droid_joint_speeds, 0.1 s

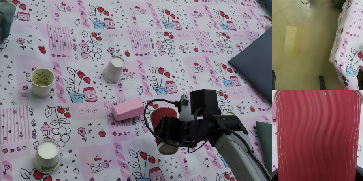R joints -22 57 41 -55 -7 14, 200 -291 124, 35 -1 -94, -54 -82 -20, 70. L joints 14 76 98 -84 6 11, 269 277 322, 46 1 -89, 3 -100 0, 98. Camera 76 199 846, 32 -53 -79, -50 -80 33

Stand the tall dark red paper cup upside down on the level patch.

[0.18, 0.05, 0.11, -0.37, -0.26, 0.63, 0.30, 0.00, 0.00, 0.00, 0.00, 0.00, 0.00, 0.00]
